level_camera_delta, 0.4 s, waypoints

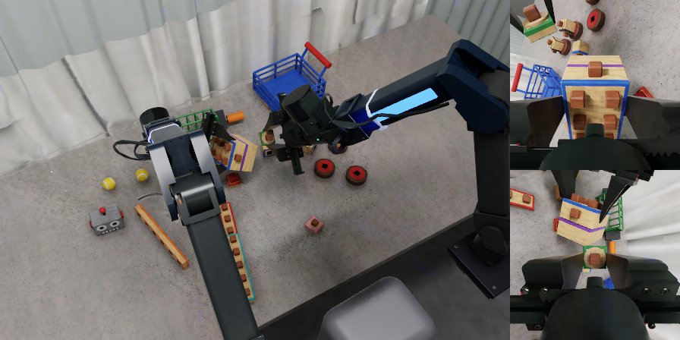R 25 857 715, -56 69 46, -20 -65 73, 31. L -66 916 720, 68 59 43, -24 74 -63, 63. Camera 1037, 0 81 59, 100 1 0

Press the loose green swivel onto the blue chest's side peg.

R458489482510507523469 L480485508497491481459
